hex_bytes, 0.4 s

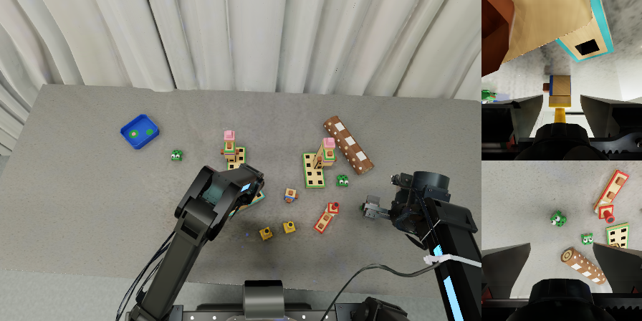R 361 743 195, 8 96 28, -95 -1 31, 79. L -149 896 276, -79 62 5, -7 0 -100, 52. Camera 936, -2 90 43, 100 2 0

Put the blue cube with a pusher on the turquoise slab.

8008008008008008000F57FE7FE86B8008008005D3
